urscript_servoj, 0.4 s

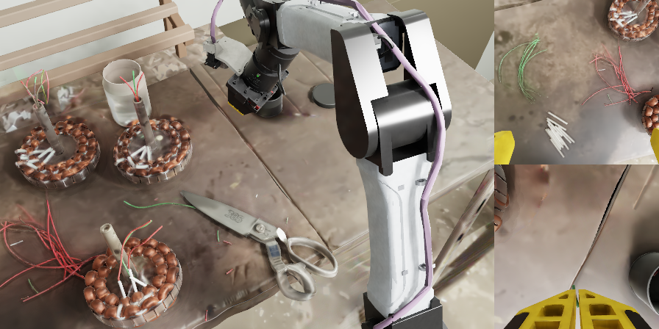R joints 1 119 94 -46 -14 -34, 472 -198 79, 31 25 -92, 61 -79 -1, 2. L joints 12 77 98 -83 7 12, 276 291 307, 48 -2 -88, -2 -100 1, 94. Camera -125 2 702, 58 -21 -78, -33 -94 1
servoj([0.0260, 2.0785, 1.6460, -0.8020, -0.2500, -0.5907]) # right
rq_move(250) # right
servoj([0.2161, 1.3457, 1.7076, -1.4497, 0.1190, 0.2033]) # left
rq_move(0) # left

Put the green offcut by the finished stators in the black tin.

servoj([-0.0191, 2.1853, 1.9248, -0.9073, -0.1009, -0.5529]) # right
rq_move(255) # right
